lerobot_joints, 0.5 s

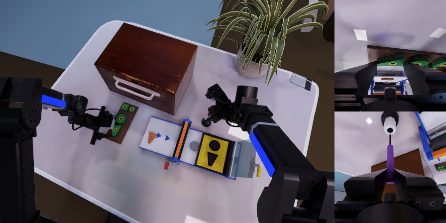R joints 11 138 106 -21 -21 -34, 551 -85 142, 37 48 -80, -78 63 1, 13. L joints 19 146 79 -25 45 103, 369 298 22, 12 -64 -76, 98 18 1, 54. Camera 225 -25 803, 36 14 -92, 32 -95 -2
{"right_j1.pos": 11.0, "right_j2.pos": 137.9, "right_j3.pos": 105.5, "right_j4.pos": -20.8, "right_j5.pos": -21.1, "right_j6.pos": -34.2, "right_grip.pos": 14, "left_j1.pos": 18.9, "left_j2.pos": 146.3, "left_j3.pos": 79.0, "left_j4.pos": -25.3, "left_j5.pos": 45.5, "left_j6.pos": 102.8, "left_grip.pos": 59}

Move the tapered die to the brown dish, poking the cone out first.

{"right_j1.pos": 10.9, "right_j2.pos": 137.9, "right_j3.pos": 105.3, "right_j4.pos": -20.7, "right_j5.pos": -21.1, "right_j6.pos": -34.2, "right_grip.pos": 0, "left_j1.pos": 18.7, "left_j2.pos": 146.9, "left_j3.pos": 79.1, "left_j4.pos": -25.3, "left_j5.pos": 45.4, "left_j6.pos": 102.6, "left_grip.pos": 72}
